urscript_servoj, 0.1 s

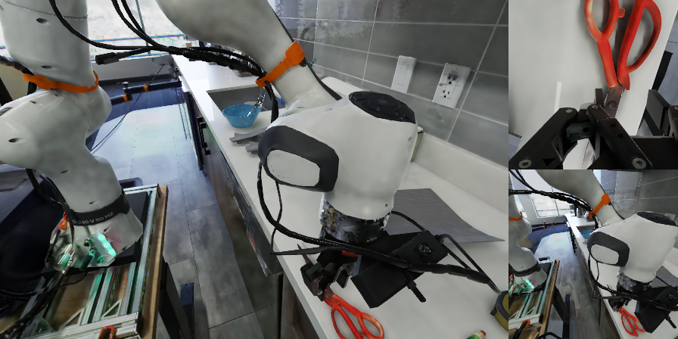R joints -15 19 -19 -126 11 143 -148, 452 -307 40, -2 2 -100, -96 -27 1, 48. Camera 275 -537 475, 16 82 -55, 97 -22 -4
servoj([-0.2638, 0.3323, -0.3283, -2.1990, 0.2001, 2.4959, -2.5897])
rq_move(117)

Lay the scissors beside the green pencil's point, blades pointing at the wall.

servoj([-0.2724, 0.3733, -0.3159, -2.1960, 0.2185, 2.5551, -2.6068])
